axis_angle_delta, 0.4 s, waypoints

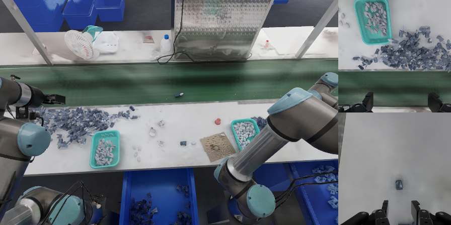R 456 -776 114, 0 0 -100, -99 -14 0, 41. L 381 440 428, 48 -1 -88, 2 100 -1, 88. Camera -93 -2 1047, 54 -4 -84, -5 -100 1

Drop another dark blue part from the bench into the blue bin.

right position: -0.4 -0.6 -0.1; rotation: 0.27 0.35 -0.90 0.8; gripper: 4.0
